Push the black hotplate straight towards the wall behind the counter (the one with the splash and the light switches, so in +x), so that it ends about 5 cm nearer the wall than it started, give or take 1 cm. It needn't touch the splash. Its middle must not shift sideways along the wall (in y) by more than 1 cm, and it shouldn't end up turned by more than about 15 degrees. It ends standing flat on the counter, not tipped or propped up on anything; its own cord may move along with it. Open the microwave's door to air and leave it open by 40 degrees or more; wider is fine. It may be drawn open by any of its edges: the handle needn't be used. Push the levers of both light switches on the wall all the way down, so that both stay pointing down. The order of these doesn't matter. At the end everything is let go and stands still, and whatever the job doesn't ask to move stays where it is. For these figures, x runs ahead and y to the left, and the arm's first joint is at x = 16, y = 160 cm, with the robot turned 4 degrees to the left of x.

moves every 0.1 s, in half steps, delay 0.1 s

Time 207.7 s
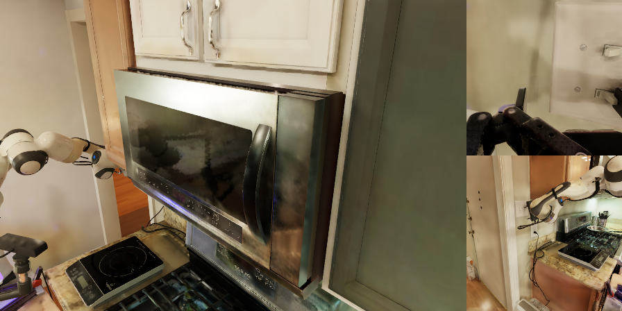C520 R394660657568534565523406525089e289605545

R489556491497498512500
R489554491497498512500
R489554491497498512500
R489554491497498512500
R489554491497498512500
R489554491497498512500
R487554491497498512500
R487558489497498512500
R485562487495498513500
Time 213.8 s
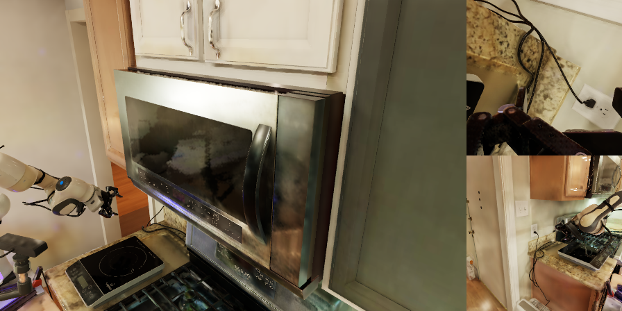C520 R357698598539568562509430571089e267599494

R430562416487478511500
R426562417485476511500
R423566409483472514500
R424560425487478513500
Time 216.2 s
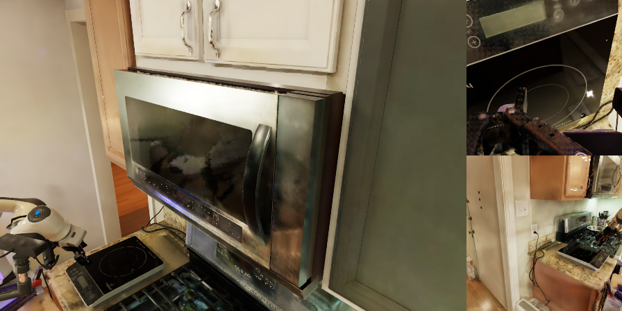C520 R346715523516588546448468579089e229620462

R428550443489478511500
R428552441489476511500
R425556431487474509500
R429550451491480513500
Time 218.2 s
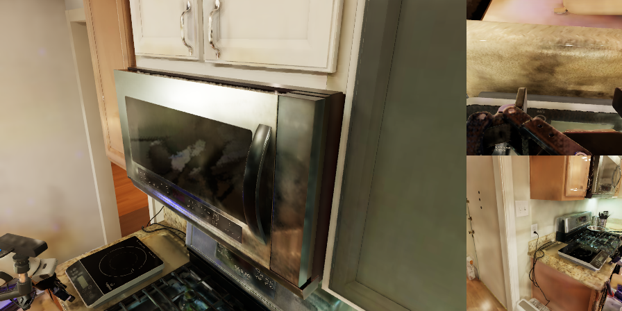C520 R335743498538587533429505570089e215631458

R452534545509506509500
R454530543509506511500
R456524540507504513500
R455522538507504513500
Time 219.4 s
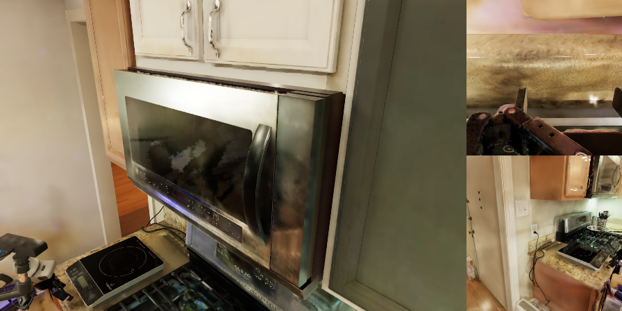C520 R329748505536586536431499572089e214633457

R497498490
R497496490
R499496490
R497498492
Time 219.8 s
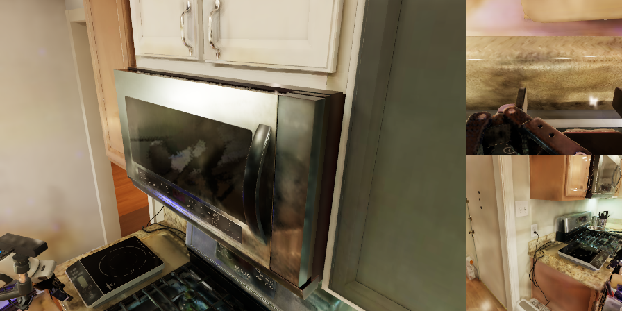C520 R329748504536586535431499572089e214632458

R498498496
hold
hold
R501500506
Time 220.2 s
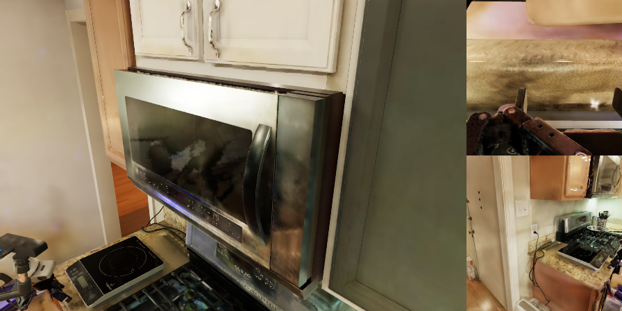C520 R329747503535587534431500572089e214631458

R501500506
R500500504
hold
hold
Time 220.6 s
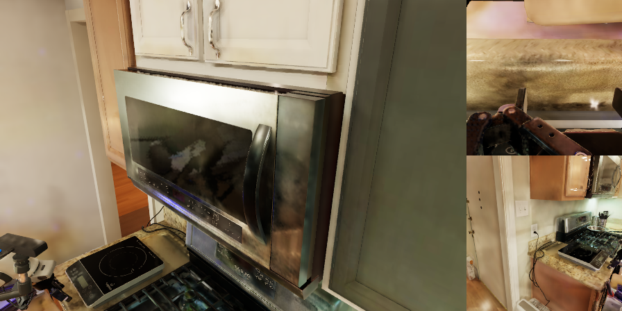C520 R329747503535587534431500572089e214631458

hold
R505504506
R509506509
R511508509
R513512513
R517516514
R519516514
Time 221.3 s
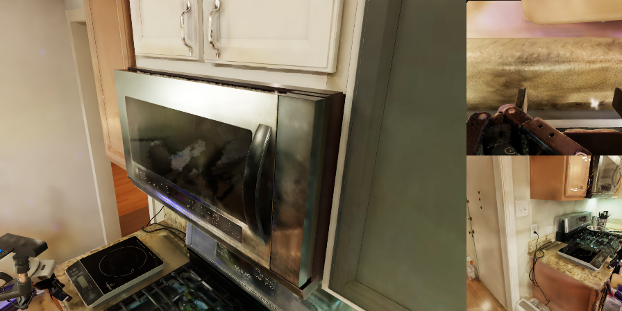C520 R329748504535587534431499572089e215631458

R523516514
R527516511
R529514507
R533514507501498494500
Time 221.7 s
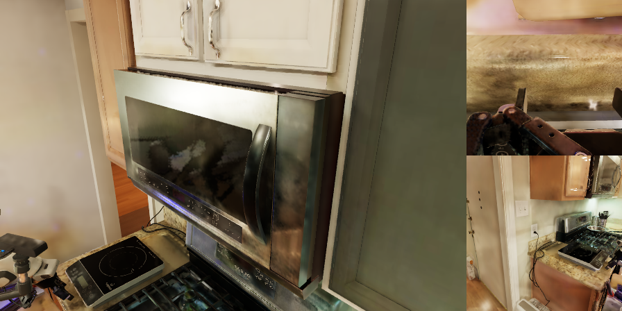C520 R329749507534588534431498572089e217631457

R535512507501498494500
R535510507501500494500
R535510511501500494500
R537508512501500494500
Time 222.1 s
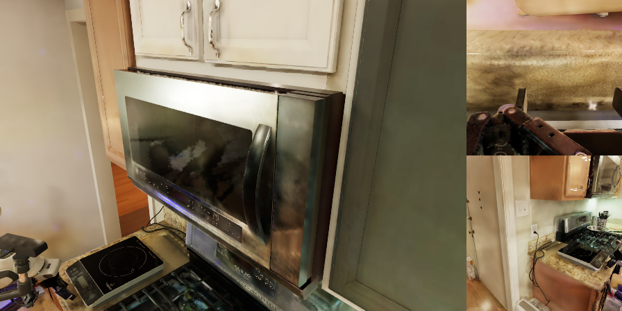C520 R330749508533588534430499572089e220631457

R535508511501500494500
R537508512503500494500
R537508512503500494500
R535508511503500494500
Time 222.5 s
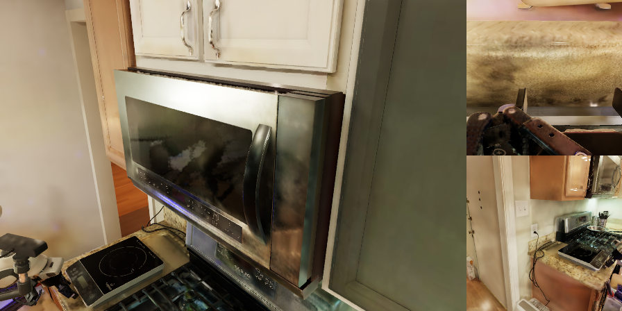C520 R332749510534588534430499572089e222631456

R537510512503500494500
R538508516503500494500
R540508518503498494500
R500500500500500500500
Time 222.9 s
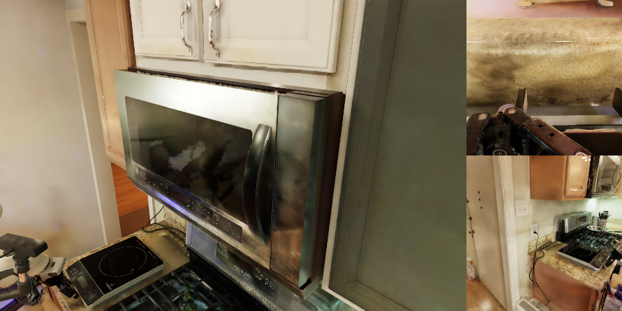C520 R333750510533588533431499572089e224631456

R500500500
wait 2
R507494507
R513488515
R520480522
R529474529
R536466537
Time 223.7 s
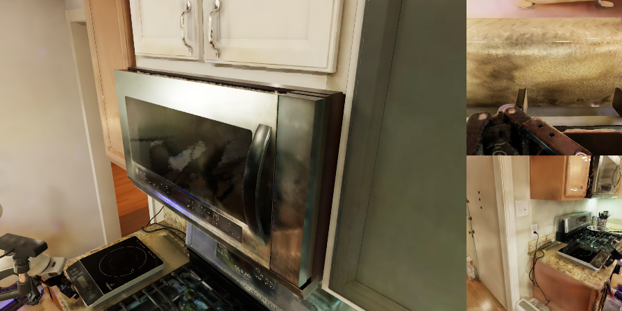C520 R333750510533589533431499572088e225631456

R542460544
R551456551
R558452559505500493500
R567450566507500491500
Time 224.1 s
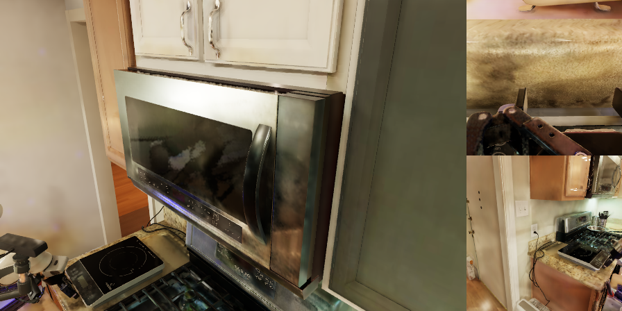C520 R333750510530591530431499573088e226630457

R573448571509500489500
R577448575511498489500
R581450575511498487500
R577452567511498485500
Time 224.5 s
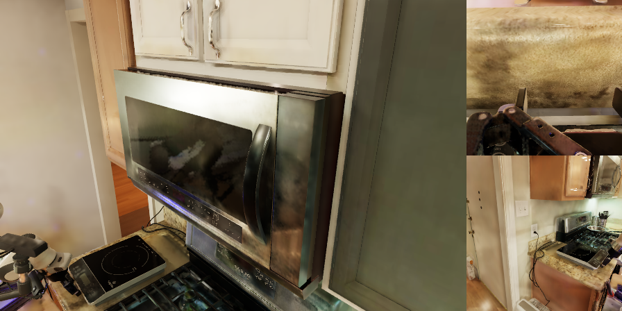C520 R334749513528592529432498573088e229628457

R579456565511496485500
R579456565511496485500
R580456563511496485500
R581456565511496485500
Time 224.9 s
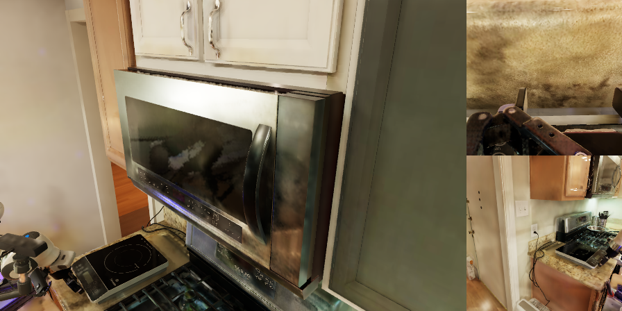C520 R336749515527592528432497574088e232628457

R583454566510496483500
R583454566510496483500
R581454565510496483500
R576454559510496483500e539522492
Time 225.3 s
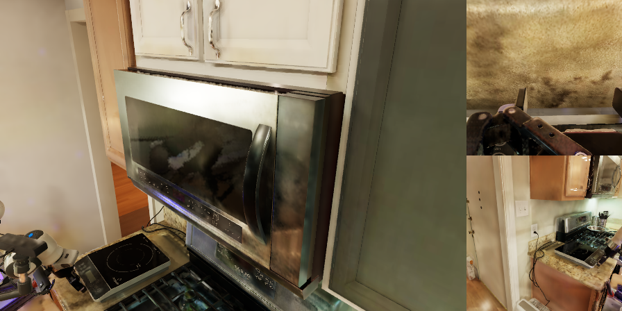C520 R338749517527592528432497574088e235628457

R574454555510496483500e533522493
R569456554510496483500
R569456552512496483500
R569456552512496483500
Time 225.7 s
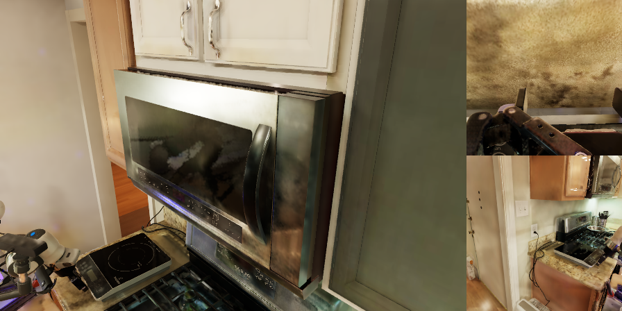C520 R339748518527592528433497574088e236628457

R569456552512496483500
R567456552512496483500
R569456552512496483500
R572456555512496483500
R576454559512496483500
R581452565512496483500
R581452565512496483500
R580454563512496481500
R576454559512496481500
R574456557512496481500
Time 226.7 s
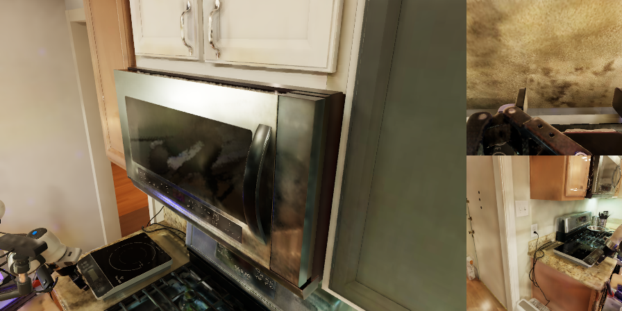C520 R340748519527592528433497574088e238628457

R572456555512496481500
R572456555512496481500
R572456555512496481500
R572456555512496481500
R572456555512496481500
R548462538512496481500
R524470522512496481500
R500478504512496481500
R494478501512496481500
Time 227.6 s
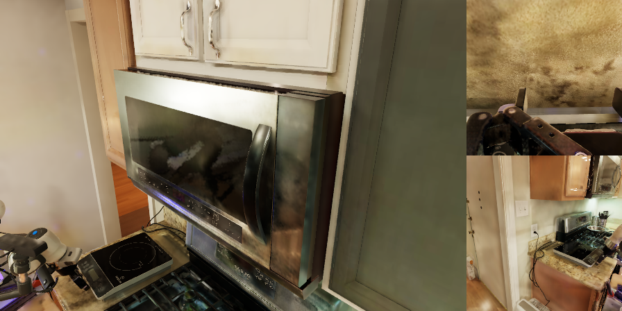C520 R340748519527592528433497574088e237628457

R480456480519496490500
R462444455524496504500
R483406445517498508493
R507376445507502507493
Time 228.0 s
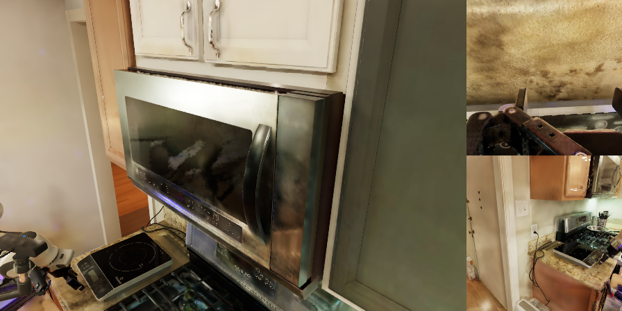C520 R336743514527590535433492574088e228627458

R537366462488508497483
R552370477473510491490
R555390485462512486481
R550408481452512486490
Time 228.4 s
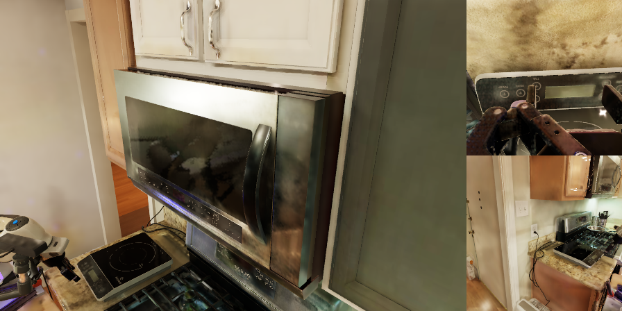C520 R340723507531591529436497577071e217620464

R548418473444514485481
R551418467442514483490
R553416465444514479481
R555412465444514479490
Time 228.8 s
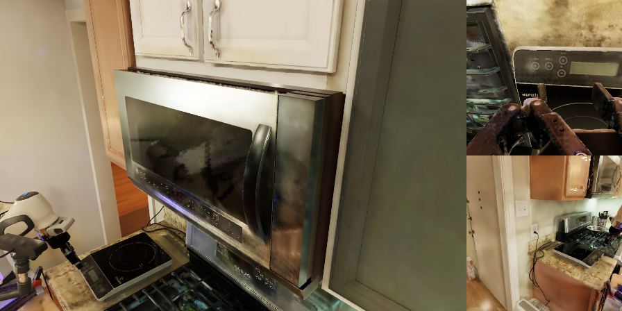C520 R347710505538593503442520579052e220606474

R559410464446514477482
R565408464445514475490
R570406459445514475484e534438599
R578400456445512473491
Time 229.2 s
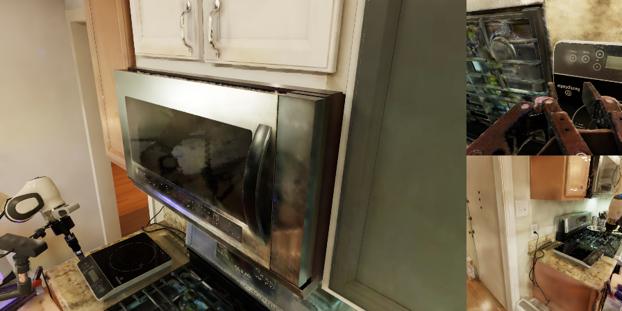C520 R352699502545586476451546574033e223594489

R584396458447512471486
R589394459447510469492
R593396461449510467488
R595396463449508467495
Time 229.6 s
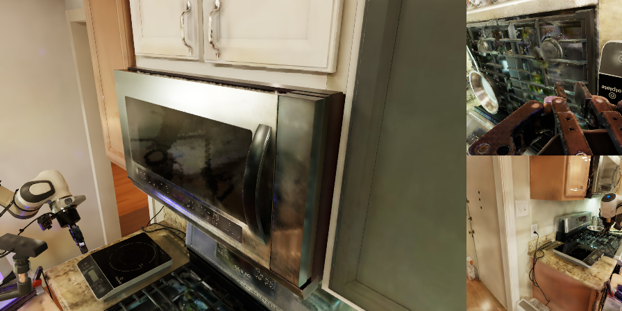C520 R360688496552571452463569562019e227588499

R597398465450508465490
R601398468450506463495
R604400472452506460492
R608402476452504460500
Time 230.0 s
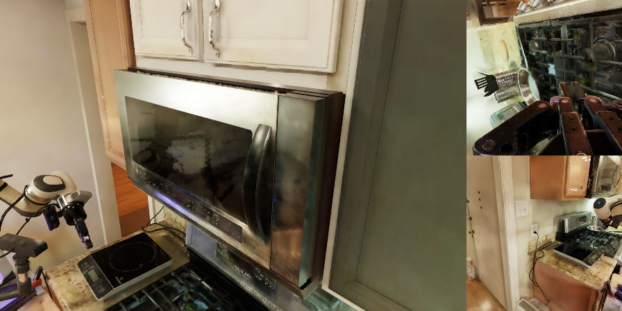C520 R369678490558548435477587544008e234584508

R611404479452502460494
R615404483452502458500
R617408485452500456500
R619408487452498456500
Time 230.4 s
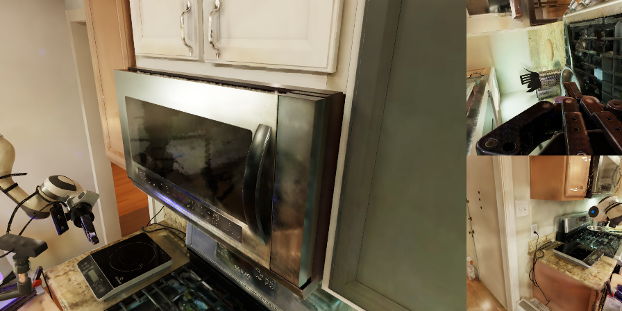C520 R379668484562522425494597524002e245583520

R621412486452496456500
R623414486452494456500
R623414486451494454498
R625416484451492454498
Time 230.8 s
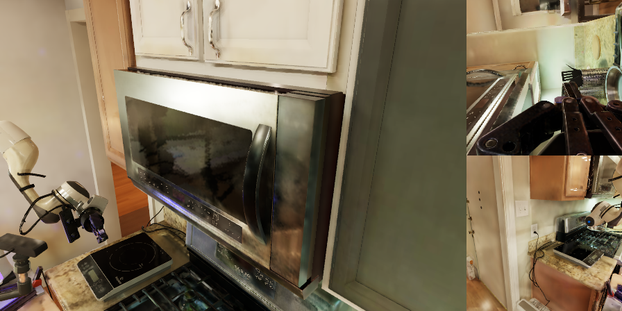C520 R390661480562494422512599502002e260586537

R625416486451492454498e635594608
R627418488451490454498e635608588
R628420492451490454498
R626420494452488456498
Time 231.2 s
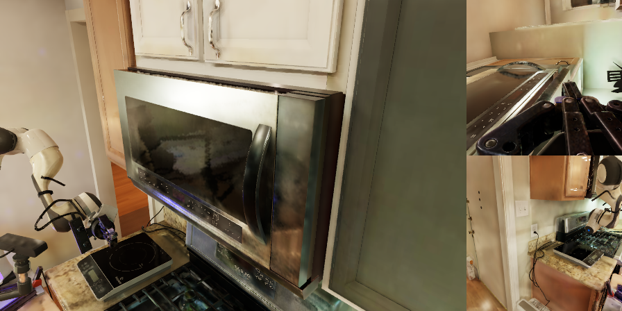C520 R401654474558465427531593480002e277598551

R628416496452488456498
R629414500451488454498
R633402501453488454498
R635394503455488454498
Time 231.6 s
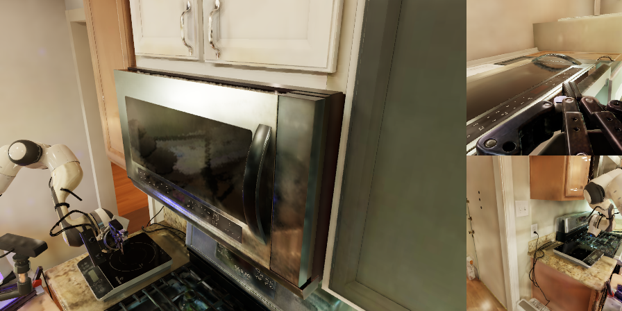C520 R413647468551440438547579461002e294615554

R608408514469490465498
R597396523479492474498
R587380532488492481498
R568384540494494484498
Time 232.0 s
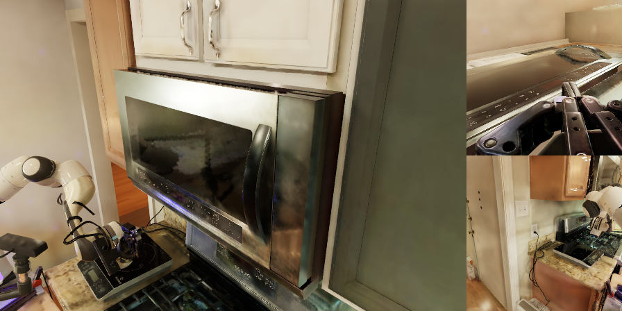C520 R426641463544425450557566452002e305630549

R552400541497496488498
R540424540497496492498
R530440539497496494498
R528448538497496494498
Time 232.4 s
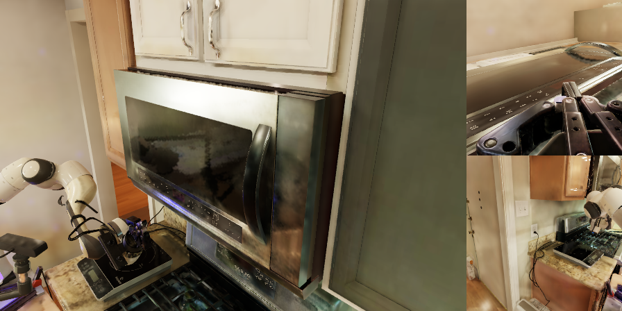C520 R430634463542423451560563451002e307632547

R528448538497496494498
R526452536
R519464528
R508480517
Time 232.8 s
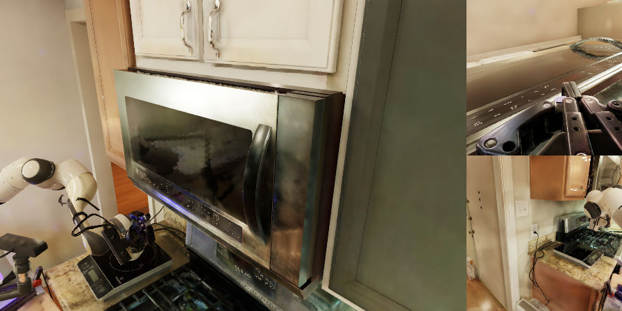C520 R433629466541422452562562452002e307632547

R501496508
R496506500
R496508496
R496504496
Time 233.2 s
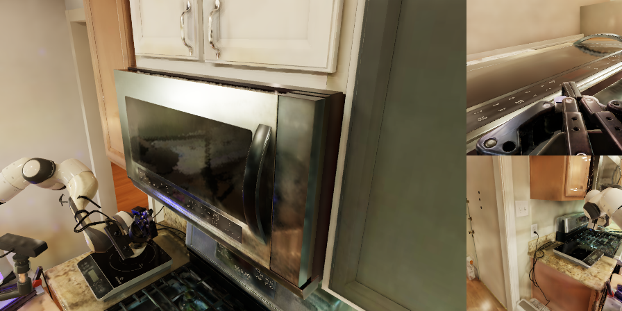C520 R434627468541422453562561452002e307632548

R496500498
R496498498
R496496500
R496498500
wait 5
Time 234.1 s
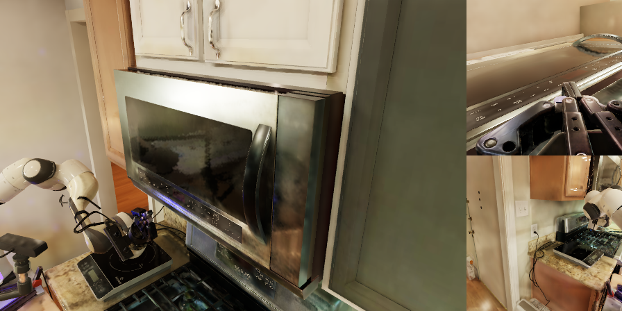C520 R433628468541422453562561451002e307632548

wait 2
R500494502
R505492506
R507490507
R509486509
R513484509
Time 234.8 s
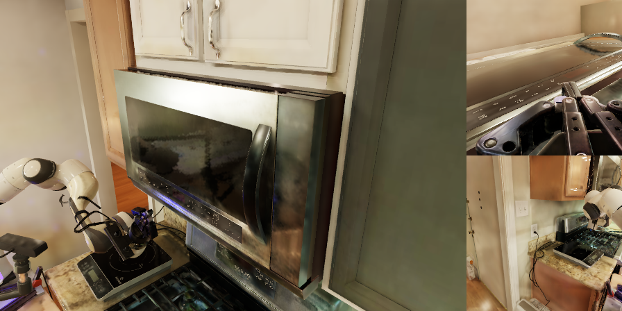C520 R434627469540421453563561452002e307632548

R513484507
R517484506
R517484506
R519486506
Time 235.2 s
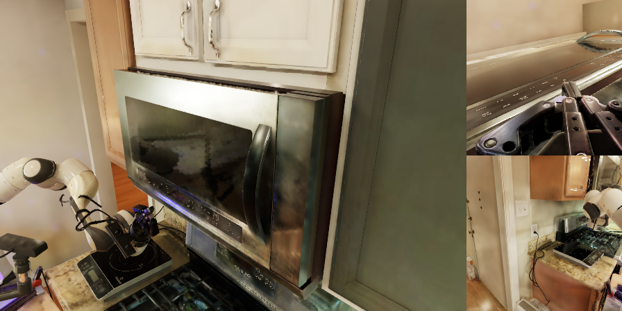C520 R434625470540421454564560452002e307632548

R521488508503504506498
R523492508503504506498
R525496508503504506498
R525498508503504506498
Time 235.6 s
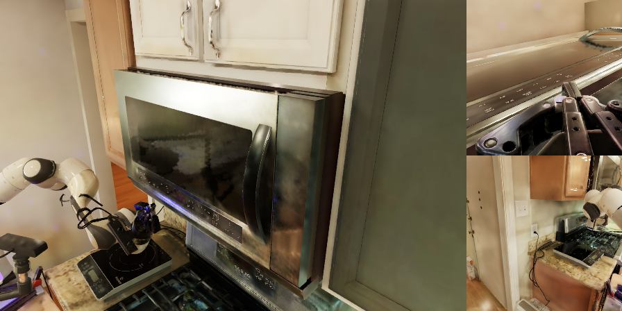C520 R435624472540420454565560452002e307632548

R527500507503504506498
R527502505503504506498
R529504507503504506498
R529504507502504504498
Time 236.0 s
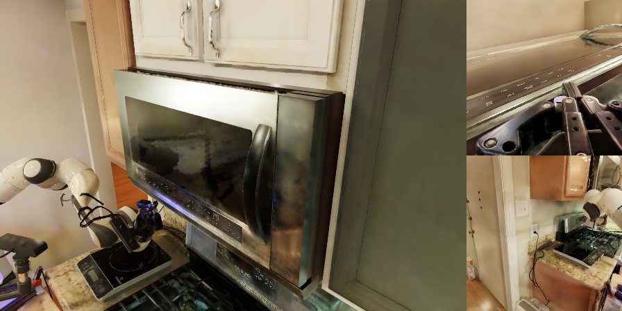C520 R437623474540421454564560452002e307632548

R529506505502504504498
R531506505500504504498
R533508505501504506498
R532508503501504506498
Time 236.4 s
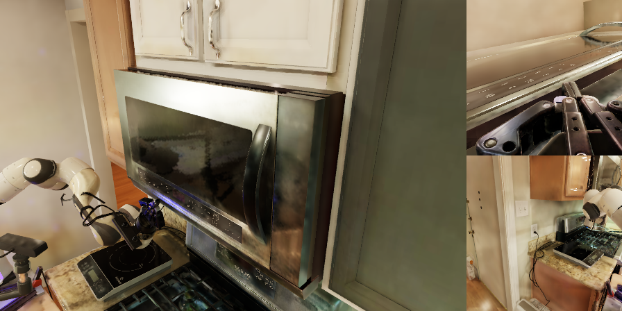C520 R438622476540421453564560453002e307632548

R534510503
R539508508
R541508510
R544508516496500504498
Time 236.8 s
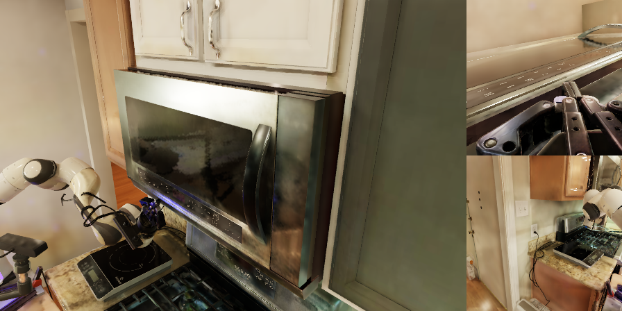C520 R439622476539422452564561453002e307633548

R500500500500500500498
R500500500
hold
hold
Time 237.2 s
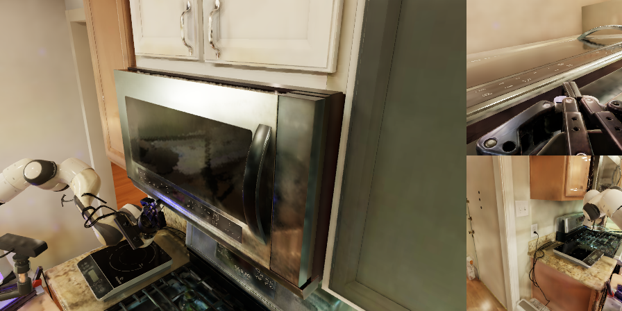C520 R439623476538422451564561453002e307633548

R498486500
R498474498
R498466498
R500462500
R502462502
R504462502
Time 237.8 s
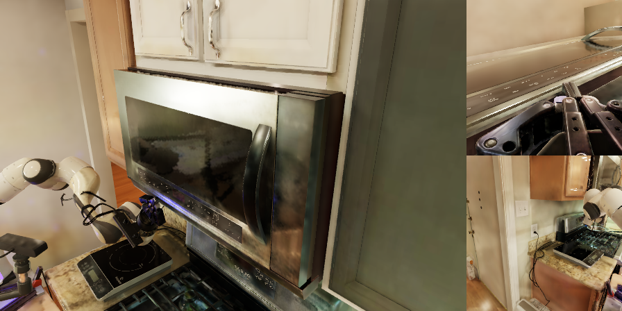C520 R438619475537421451564560453002e307632548

R504464502
R504464502
R504464502
R504464502
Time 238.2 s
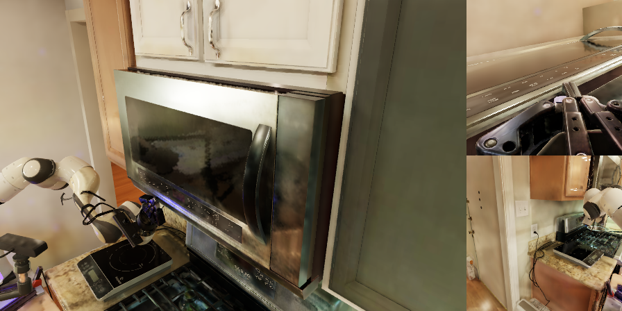C520 R438619475538422450564561453002e306631548

R504464502
R504464502
R502464504
R502464504
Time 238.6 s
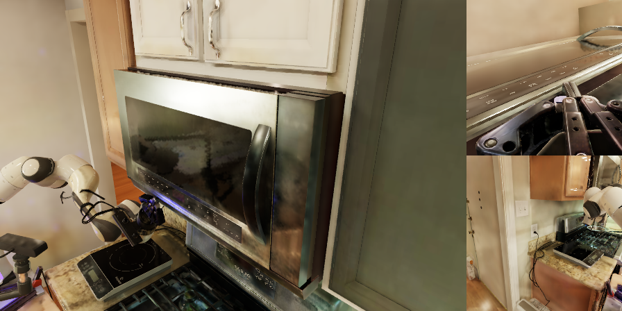C520 R438619475539423449563563454002e306630548

R502464504494500499498
R502464504494500497498
R502464504494500497498
R500464504494502497498
R498464504494502497498
R494464501494504497498
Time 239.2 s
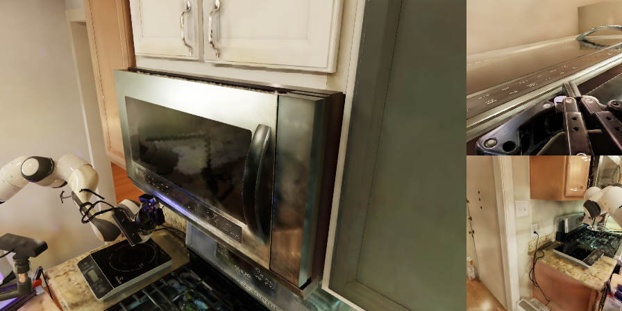C520 R438619475540424449563563454002e306630548

R492464499496504496498
R485464495496506496498
R479464490495508494498
R470464485495512494498
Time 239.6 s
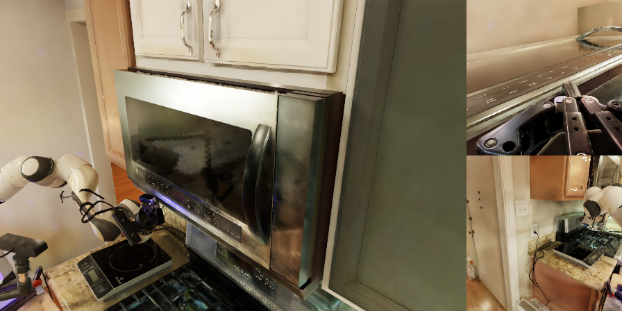C520 R438619475540424449562563453002e305629548

R462464480495514492498
R451464475497518492498
R441466471497520490498
R430466466497524488498
